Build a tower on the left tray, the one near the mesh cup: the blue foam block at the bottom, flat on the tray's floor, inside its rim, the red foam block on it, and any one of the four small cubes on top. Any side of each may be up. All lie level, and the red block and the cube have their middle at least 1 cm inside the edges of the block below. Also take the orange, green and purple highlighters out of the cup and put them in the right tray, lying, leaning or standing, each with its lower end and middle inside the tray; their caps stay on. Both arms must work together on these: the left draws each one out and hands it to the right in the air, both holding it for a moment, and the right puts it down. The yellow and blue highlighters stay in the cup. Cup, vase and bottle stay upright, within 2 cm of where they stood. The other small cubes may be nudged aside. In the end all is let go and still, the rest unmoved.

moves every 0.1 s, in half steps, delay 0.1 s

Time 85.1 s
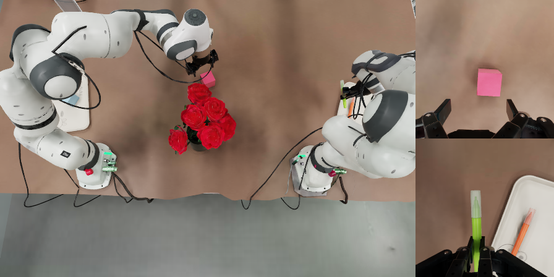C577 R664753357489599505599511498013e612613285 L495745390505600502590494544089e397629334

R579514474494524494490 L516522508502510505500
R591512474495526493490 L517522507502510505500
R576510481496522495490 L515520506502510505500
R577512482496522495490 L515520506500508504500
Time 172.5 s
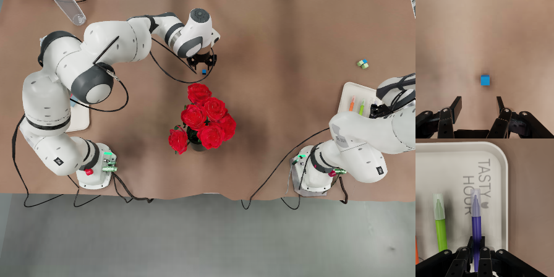C577 R709776342500600500594500465013e655617303 L493760403500600500600500497060e411640335

hold
hold
hold
R500500500499500502516 L505520512500500500486
R500500500499500502516 L511540522500498500486
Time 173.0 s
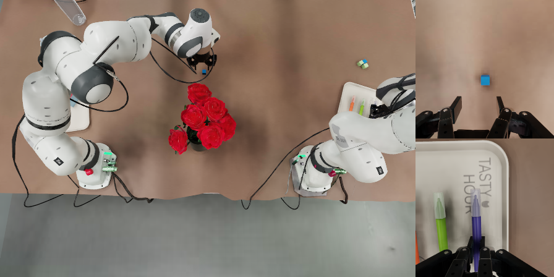C577 R709776342500600500594500465013e655617303 L493760403500600500600500497057e411640335

R500500500499500502516 L514568528500498500490
R500498500499500502508 L522594535
L527584535
R502480501 L529580531
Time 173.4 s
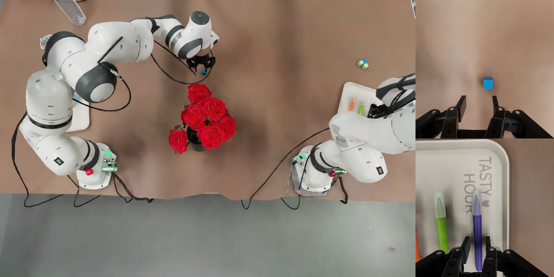C577 R709776342500600500594500465030e654617303 L492768404498600498600502498047e412644337

R503462504 L528572528
R503444504 L527552526505500496500
R502430505 L524534524505500496500
R502428505 L524520524505500496500
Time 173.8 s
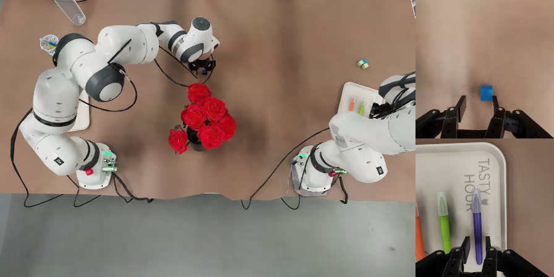C577 R709771341500600499593500464030e649615302 L493776405498600498600502498047e415648340

R501430503 L522514523505500496500
R499452502 L521512520505500496500
R496460503 L519514519
R495466504 L517514516
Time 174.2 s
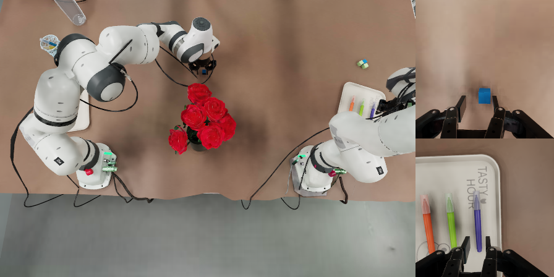C577 R710762341500600498593499463030e640613299 L494776406499600499600501498047e415649340

R494474503 L512512511
R495476504 L507508508503500499460
R497478505 L503502504502500501460
R497480505 L499498502502500501460
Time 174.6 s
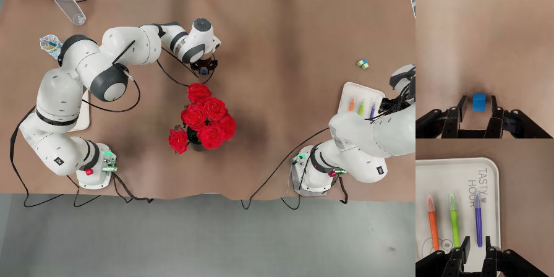C577 R709758341500600498593499463030e636612297 L496778408500600500600500498033e416651341

R497486505 L498496499502500501468
R497486505 L496496498501500503478
R499486506 L496496498499500502481
R499490506 L496496498499500502481
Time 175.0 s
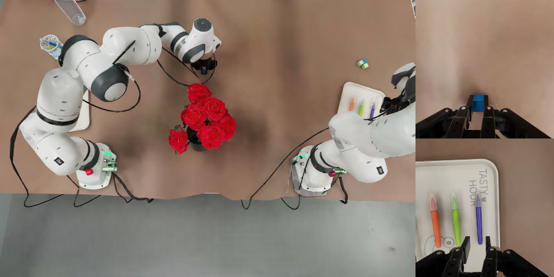C577 R709755341500600498593499463030e633612297 L496778408500600500600500498019e416652341

R499490506 L497496496499500502481
R499490506 L496496495
R499494506 L496496495
R501496507 L496496495
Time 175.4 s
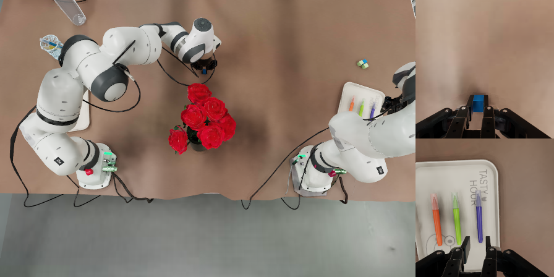C577 R709754341501600498593499463030e632611296 L496778408500600500600500498019e416652341

R501498507504496502500 L496496495
R501500507504496502500 L496496495
R501500507504496502500 L495496497
R501502507504496502500 L496496498
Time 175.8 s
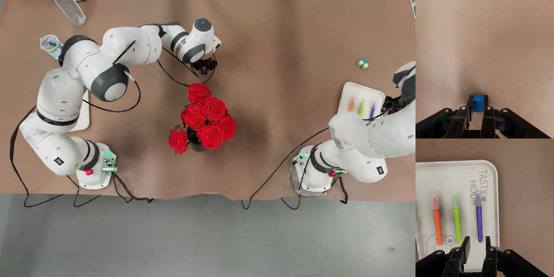C577 R709754341501600498593499464030e631611296 L496778408500600500600500498019e416652341

R501502507 L498496499
R502502505
R503502504
hold
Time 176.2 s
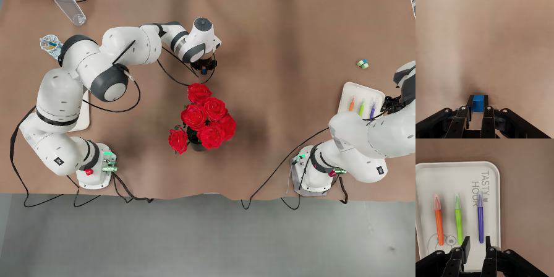C577 R709754342500600499594500465030e631611296 L496777408499600500600501498019e416651341

hold
hold
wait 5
L498478499
L498456499
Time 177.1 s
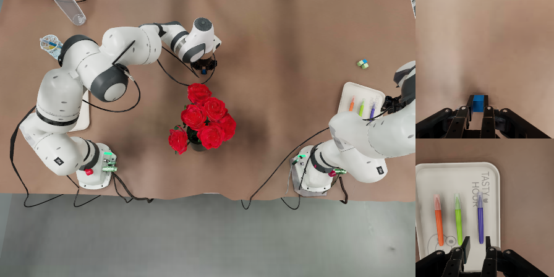C577 R709754342500600500594500465030e632611296 L496777408499600500600501498019e416650341

L489418499
L479386498
L451392494500502500490
L426410490500504500490
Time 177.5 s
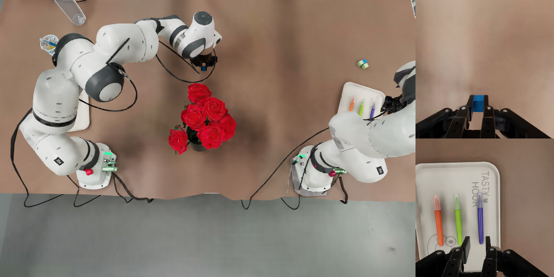C577 R709754342500600500594500465030e632611296 L495765409499600500600501498019e413645339

L421442487
L408468485498508499490
L400482483498508499490
L398488484499510497490
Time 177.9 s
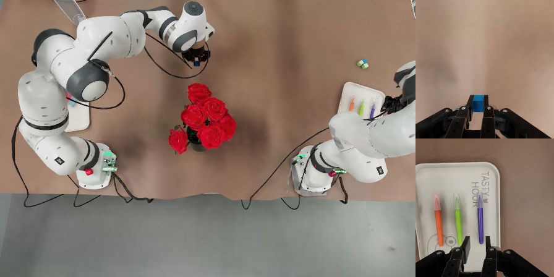C577 R709754342500600500594500465030e632611296 L483757408497600499600503496019e406636335

L422490488501508494490
L422488488502510492490
L421486487502510492490
L413484485502510492490
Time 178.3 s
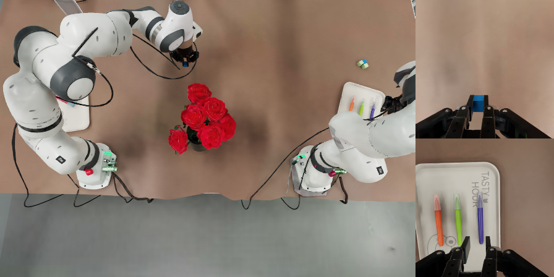C577 R709754342500600500594500465030e632611296 L470756407497600499600503493019e400630332

L431486488502508492490
L428484486502508492490
L427482484502508492490
L418482483502510492490
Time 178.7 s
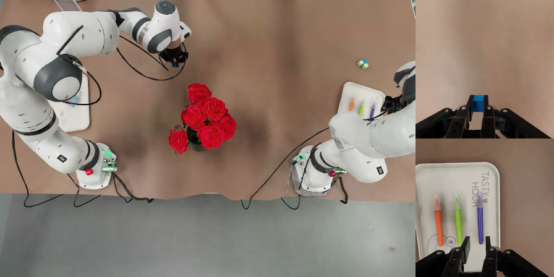C577 R709754342500600500594500465030e632611296 L458755405496600498599504490019e393625329

L434484487504508493490
L432484487505508491490
L428482486505508491490
L418482483505510491490
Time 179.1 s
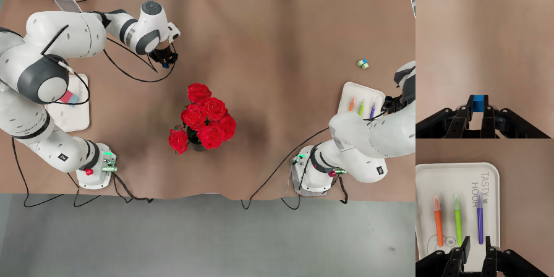C577 R709754342500600500594500465030e632611296 L446753403496600498599504487019e387621325

L434484487503508490490
L432482487503508490490
L431480486503508490490
L423480484505508491490
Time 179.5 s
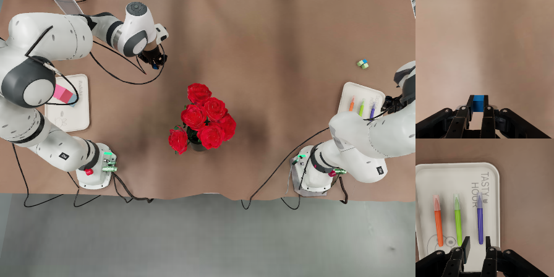C577 R709754342500600500594500465030e632611296 L434752401496600498599503484019e382618321

L439482488505506491490
L435482486505506491490
L431480486505508491490
L423480484505510491490
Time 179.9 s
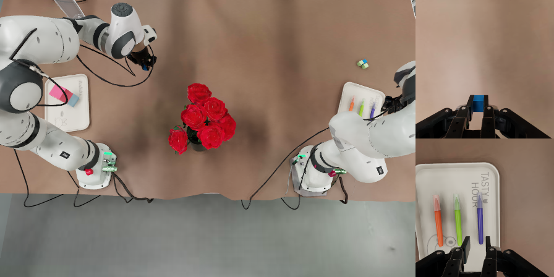C577 R709754342500600500594500465030e632611296 L423750399496600498598503481019e377615316

L438482489505508491490
L436480488506506492490
L432480487506508492490
L423480484506508492490
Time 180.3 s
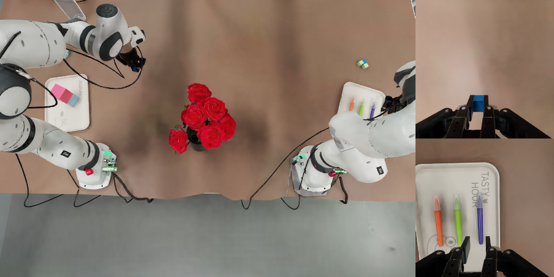C577 R709754342500600500594500465030e632611296 L411749396496600497598503478019e372613310

L438482489506508492490
L433480489506508492490
L431478488508508493490
L421478487507510495490
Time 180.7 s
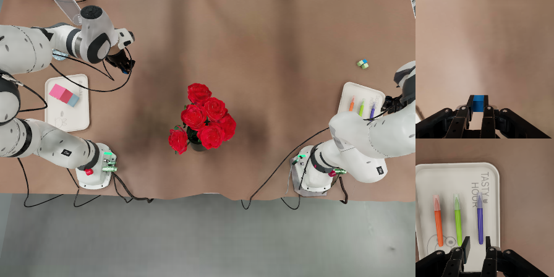C577 R709754342500600500594500465030e632611296 L400747393498600496597501476019e367612304

L435480490507508495490
L429478489509510496490
L423478486508510498490
L414476483508510498490
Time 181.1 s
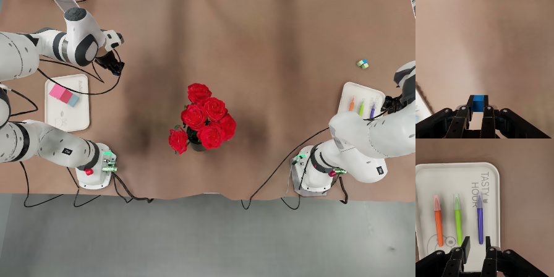C577 R709754342500600500594500465030e632611296 L390746390499600497596500473019e363611298

L429478489508508498490
L426476485507510499490
L421476483507510499490
L412474478504512500490
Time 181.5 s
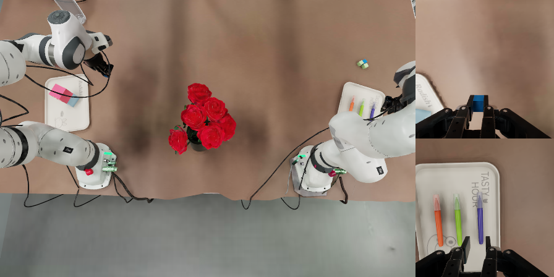C577 R709754342500600500594500465030e632611296 L379745387500600498596500471019e359611292

L426476481504510500490
L424474480504508500490
L421474478504510500490
L411474475504510500490
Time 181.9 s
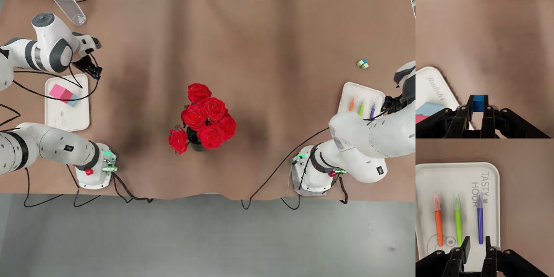C577 R709754342500600500594500465030e632611296 L367743383500600498595500468019e356612285

L426476481504508500490
L424474480505508498490
L421474478504510500490
L409474474504510500490
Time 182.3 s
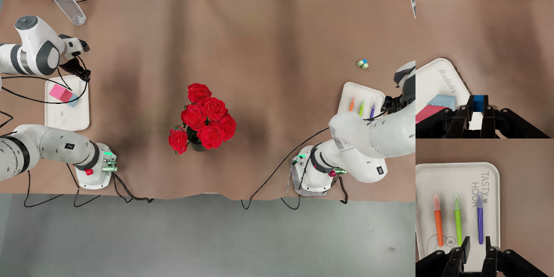C577 R709754342500600500594500465030e632611296 L356742380500600498594499465019e355613279

L424476480506508501490
L423476479506508501490
L420476475506510501490
L410474473504510500490
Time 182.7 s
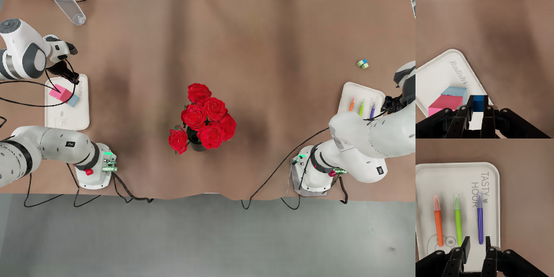C577 R709754342500600500594500465030e632611296 L345740376500600498593499462019e354614273

L425476478504508500490
L427476479504508502490
L433476480504510502490
L432478482504508502490
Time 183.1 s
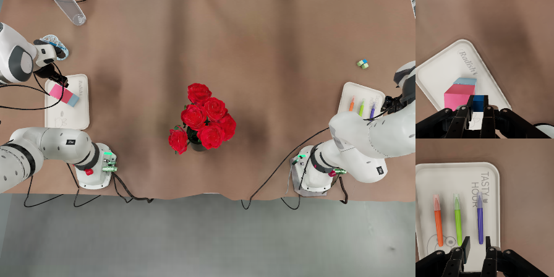C577 R709754342500600500594500465030e632611296 L335739372501600498591498460019e354616269

L438478485504508502490
L452478492505506503490
L457478495504506505490
L461478497503506504490
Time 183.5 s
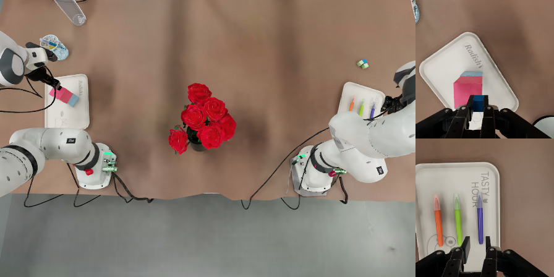C577 R709754342500600500594500465030e632611296 L329738369501600499591498458019e354616266

L462480495503504504490
L462480495
L461480497
L461478497
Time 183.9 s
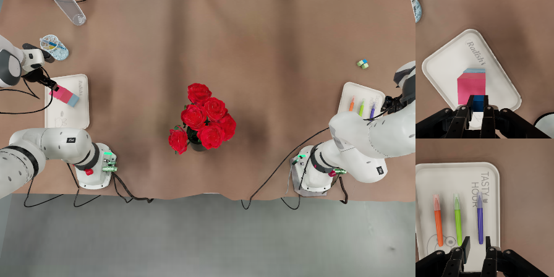C577 R709754342500600500594500465030e632611296 L326738367501600499590498457019e354617265

L460478499503504504490e497506485
L463478501503504504490e496506486
L470478502
L478478507
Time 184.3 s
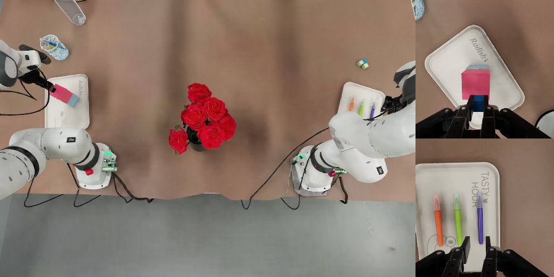C577 R709754342500600500594500465030e632611296 L323738366501600499590499457019e354617264

L484480509
L484480509
L484480509
L486482509
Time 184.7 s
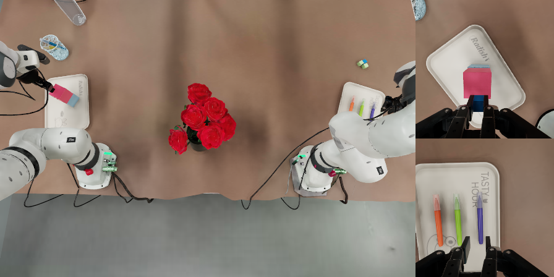C577 R709754342500600500594500465030e632611296 L322737366500600499590499456019e354618264

L490488506
L496494503
hold
hold
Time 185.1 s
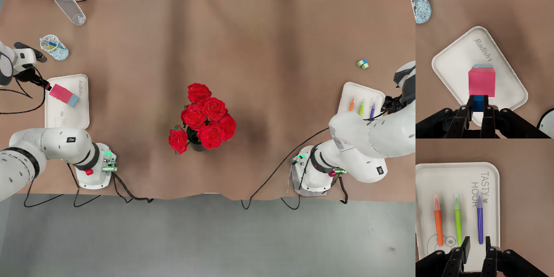C577 R709754342500600500594500465030e632611296 L321735367500600500590500456019e354618264

hold
L503518506
L507536513
L508556518
L510574524
L507572522
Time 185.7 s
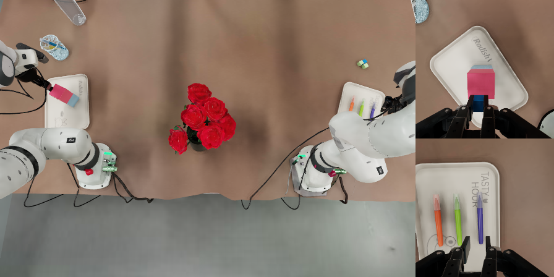C577 R709754342500600500594500465030e632611296 L322739368500600500589500455019e353617267

L505564516
L502544513
L501528512
L503516511
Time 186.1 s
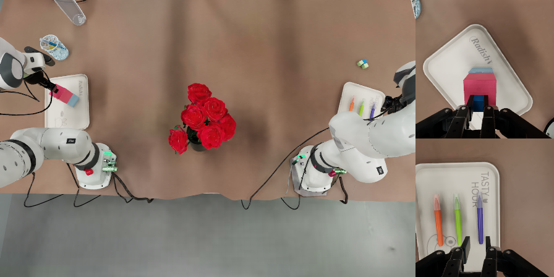C577 R709754342500600500594500465030e632611296 L322745369500600498589499454019e352614273

L503512511
L503510511505498498525
L503510511505498498525
L505510507503498499525
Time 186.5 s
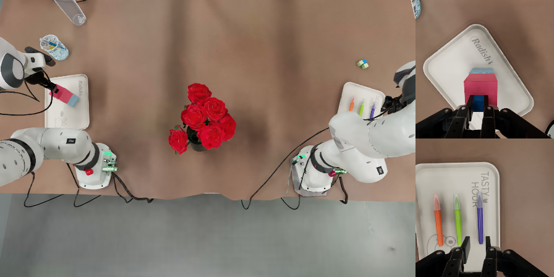C577 R709754342500600500594500465030e632611296 L322745370500600499589500455029e352614275

L506508506501500498515
L505490503501500498506
L504472502
L502440501
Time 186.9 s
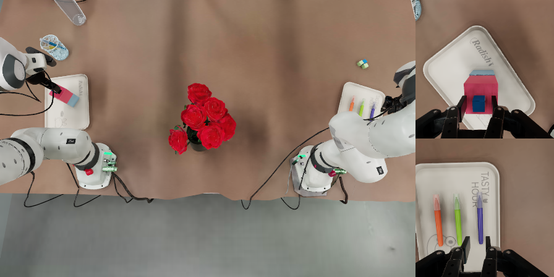C577 R709754342500600500594500465030e632611296 L322746370499600500589500454044e352614274

L502410501
L504386497
L505374496
L505390491
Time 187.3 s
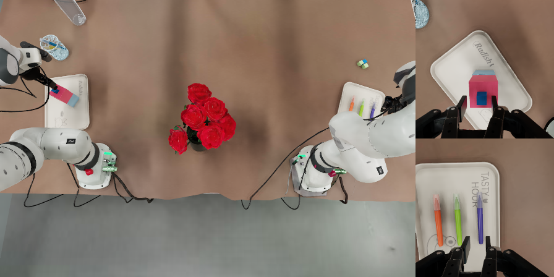C577 R709754342500600500594500465030e632611296 L322735372500600501589501454044e352616268

L503410486
L504440484
L502464483
L501476485496496500500
